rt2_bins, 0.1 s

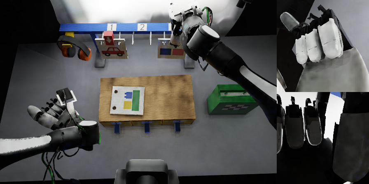R 589 -86 210, 3 57 -82, -100 7 1, 22, tips 40 98 68, 43 51 73, 26 76 4, 40 74 -8, 53 73 -26. L 347 385 197, -12 96 27, 33 30 -90, 20, tips 37 -96 70, 36 -51 71, 20 -73 12, 33 -72 -2, 47 -71 -16. Camera 145 -4 862, 35 6 -93, -1 -100 -7

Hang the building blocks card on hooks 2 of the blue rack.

0 122 132 131 124 126 128 114 128 131 128 128 126 129 128 128 128 128 128 128 128 128 128 127 127 126 122 123 141 188 128 128 128 128 128 128 128 128 128 128 128 128 128 128 128
